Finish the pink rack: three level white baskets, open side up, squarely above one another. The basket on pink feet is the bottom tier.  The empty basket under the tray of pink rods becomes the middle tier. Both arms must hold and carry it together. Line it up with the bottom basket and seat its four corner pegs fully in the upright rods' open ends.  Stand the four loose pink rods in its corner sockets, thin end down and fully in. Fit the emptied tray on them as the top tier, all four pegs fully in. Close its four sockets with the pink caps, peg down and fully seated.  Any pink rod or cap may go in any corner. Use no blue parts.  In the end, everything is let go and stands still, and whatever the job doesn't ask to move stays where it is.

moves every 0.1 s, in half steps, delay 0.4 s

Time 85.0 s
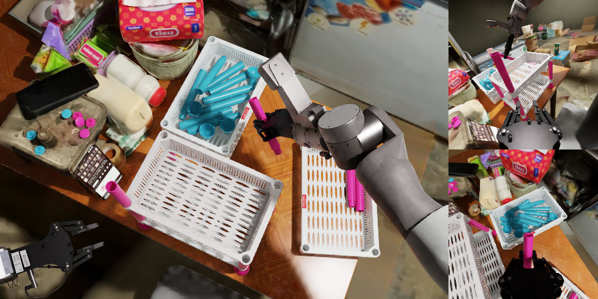C569 R520703343454577544576509564019e585626246 L446697283589525538534518408028e370605244

R449472491511484516490e502522501
R438466488513480519490e499526502
R448472490511484516490
R452472490511484514490
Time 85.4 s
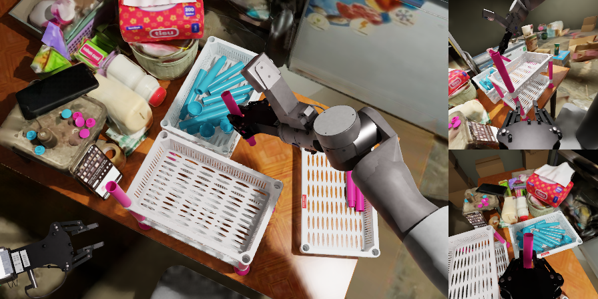C569 R506694342437564544564510576019e585628246 L446697283589525538534518408028e370605244

R439464488512480516490
R448472490511484516490
R447472492511484516490
R439468488512480518490
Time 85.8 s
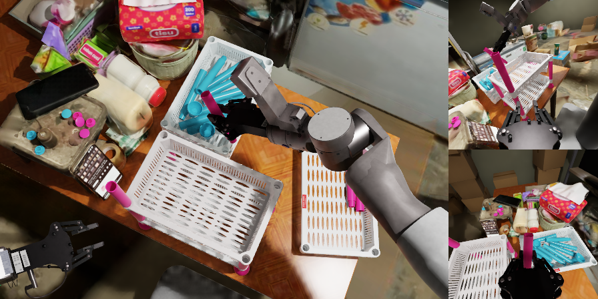C569 R496688340426553540553510584019e585631247 L446697283589525538534518408028e370605244

R446470489511484516490
R452474490510486513490e480528511
R454474490510484513490e478530510
R453474492509486515490
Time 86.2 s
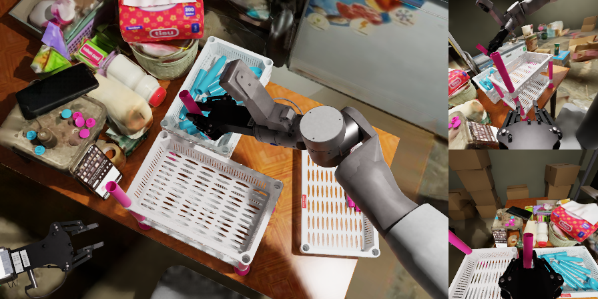C569 R485682338415541534540508591019e582634248 L446697283589525538534518408028e370605244

R465480495507490510490
R472494494506492507490
R476504496506492507490
R478510495504494506490
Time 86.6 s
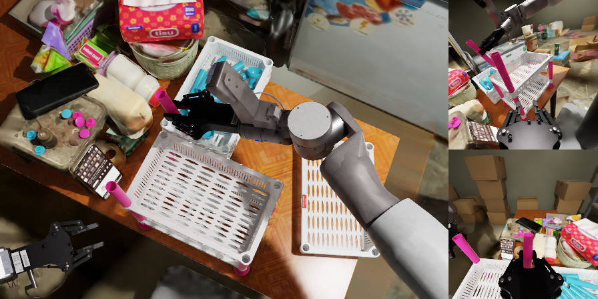C569 R476676336409531526529505596019e578639251 L446697283589525538534518408028e370605244

R482508496502496505490
R484506497503496503490
R486506498505494504490
R484506497504494506490e483524503
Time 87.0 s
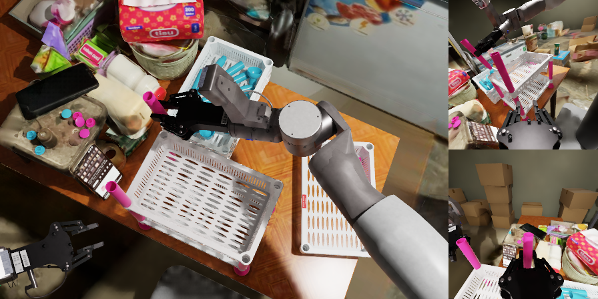C569 R471676335406525522523502597019e574642253 L446697283589525538534518408028e370605244

R487508499
R492502499
R496498498
R498496499
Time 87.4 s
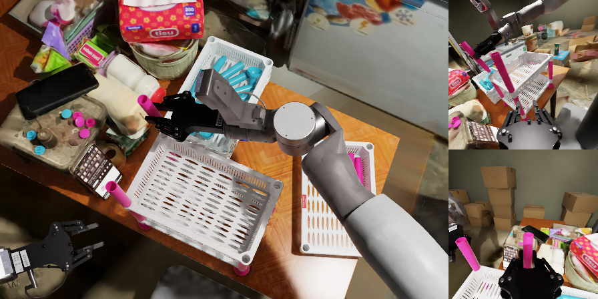C569 R468677334404522519520500598019e571644253 L446697283589525538534518408028e370605244

R498496499
R498496499
R498496499
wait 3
R498508499
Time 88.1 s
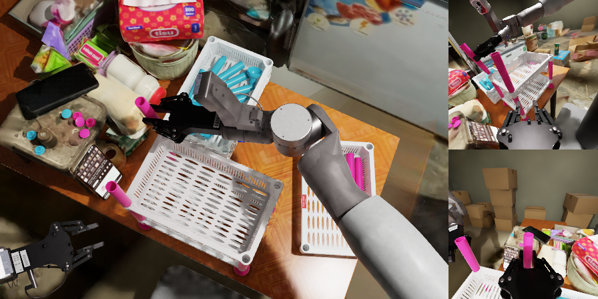C569 R467678334404520518519501598019e570647254 L446697283589525538534518408028e370605244

R498514499
R500514500
R500514500
R498514499
R496514498
R496512498
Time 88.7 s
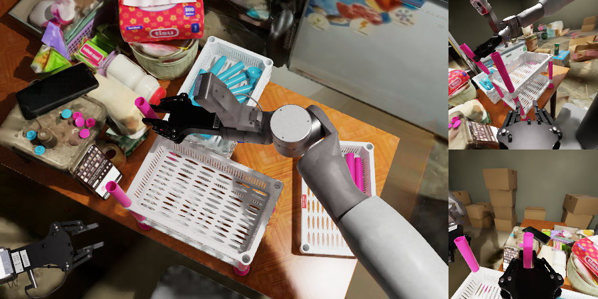C569 R467678334404520519519500598019e570647254 L446697283589525538534518408028e370605244

R496510498
R494508499e494514499
R494508499e494516499
R496504498
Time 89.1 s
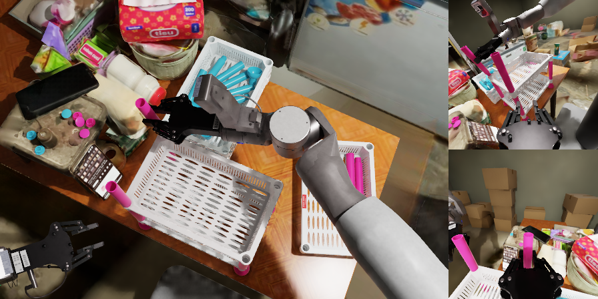C569 R467680335404519519519500598019e569648254 L446697283589525538534518408028e370605244

R501508498
R503510499
R503508499
R501506498
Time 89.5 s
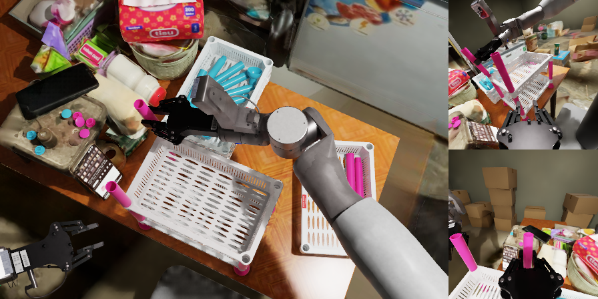C569 R466681335404520519519500598019e568650253 L446697283589525538534518408028e370605244

R501504498
hold
hold
hold
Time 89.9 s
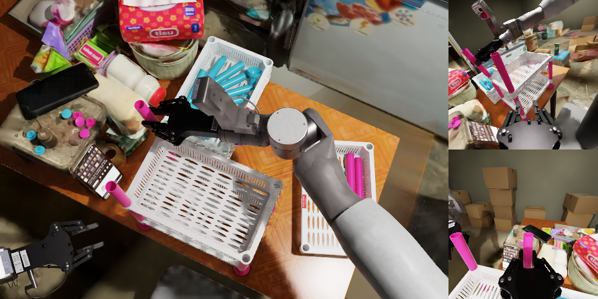C569 R466682334404520519519500598019e568651253 L446697283589525538534518408028e370605244

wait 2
R507506499503500508490
R510510498502500514490
R511512500501500512490
R510506502501500513490
R513504501501502518490
R508504501501502512490
R506506501500500509490
R509504500501500512490
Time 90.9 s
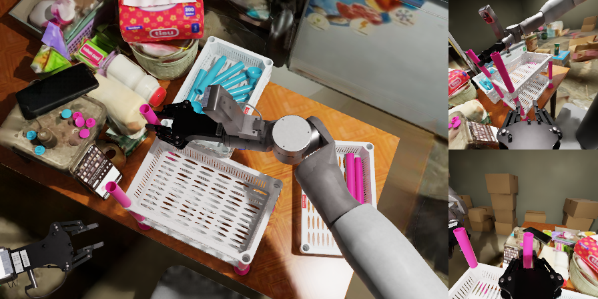C569 R467683334402512518518500598019e568655252 L446697283589525538534518408028e370605244

R506506501500502509514
R502506501498502504512
R499504502500500500509
hold
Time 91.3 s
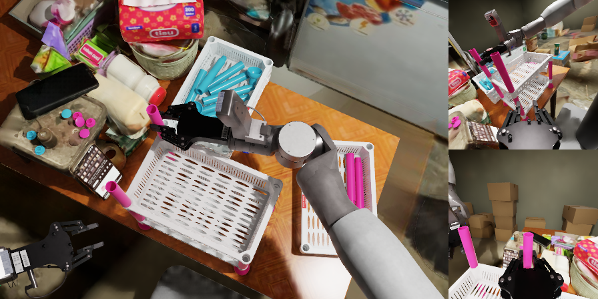C569 R469683334402503518518500598019e567658251 L446697283589525538534518408028e370605244

hold
hold
hold
hold
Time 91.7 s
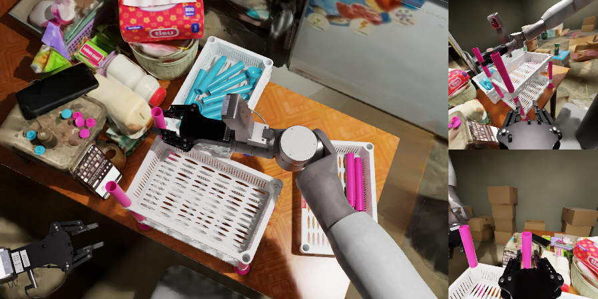C569 R470684334402500519519500598029e566660251 L446697283589525538534518408028e370605244

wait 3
R517494497
R535488491
R562492499492508492500
R574498507487516485500
R573508508482520481500
R564516509481522478500
